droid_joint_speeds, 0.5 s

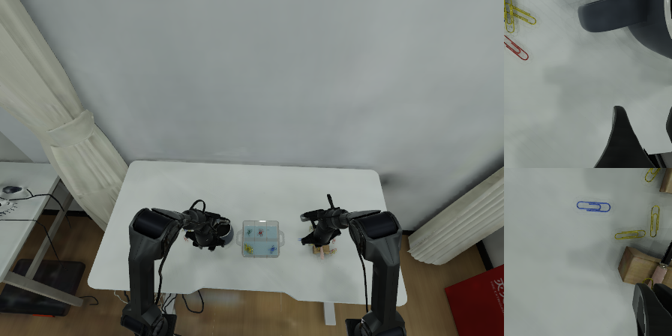R joints 16 125 -55 -2 26 1, 306 -214 77, -2 0 -100, 30 -96 0, 7. L joints -20 119 -52 5 28 -14, 280 203 80, -4 2 -100, -21 -98 -1, 34. Camera -84 10 1135, 57 3 -82, 4 -100 -1

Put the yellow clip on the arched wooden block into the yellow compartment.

[0.00, 0.00, 0.00, 0.00, 0.00, 0.00, 1.00, 0.52, 0.28, -0.59, -0.10, 0.26, 0.98, 0.64]
